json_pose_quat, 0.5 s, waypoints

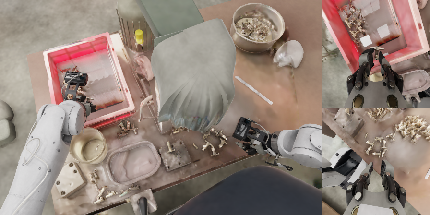R 262 -304 127, 46 33 -82, 57 -82 -1, 23. L 626 137 163, 51 -20 -84, -50 -86 -10, 11. Camera 203 42 937, 34 -17 -92, -45 -89 0
{"right": {"position": [0.262, -0.304, 0.127], "rotation": [0.093, -0.910, -0.287, -0.284], "gripper": 0.023}, "left": {"position": [0.626, 0.137, 0.163], "rotation": [0.028, 0.922, -0.262, 0.285], "gripper": 0.011}}

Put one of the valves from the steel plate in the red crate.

{"right": {"position": [0.263, -0.304, 0.128], "rotation": [0.093, -0.910, -0.288, -0.285], "gripper": 0.021}, "left": {"position": [0.665, 0.165, 0.085], "rotation": [0.030, 0.949, -0.109, 0.294], "gripper": 0.000}}
